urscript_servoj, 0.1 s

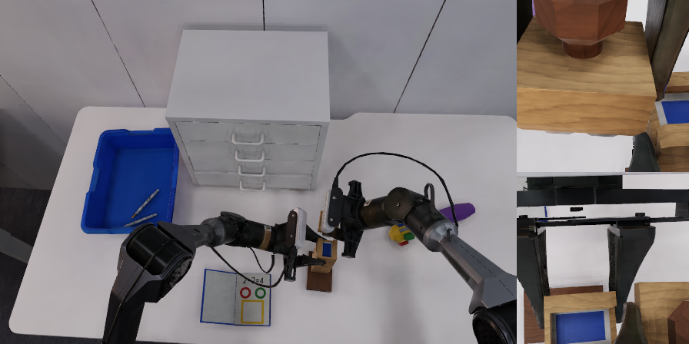R joints 17 92 -55 35 43 -89, 306 -119 177, 16 50 -85, 98 -16 9, 46. L joints -36 126 -62 77 -54 -32, 256 -99 123, -9 -91 -40, -99 10 0, 46. Camera 1 7 1014, 46 4 -89, 2 -100 -4
servoj([0.2974, 1.6015, -0.9665, 0.6178, 0.7436, -1.5512]) # right
rq_move(138) # right
servoj([-0.6318, 2.1992, -1.0868, 1.3379, -0.9485, -0.5569]) # left
rq_move(137) # left

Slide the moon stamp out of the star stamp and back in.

servoj([0.2033, 1.6008, -0.9269, 0.7887, 0.7795, -1.5610]) # right
rq_move(254) # right
rq_move(255) # left
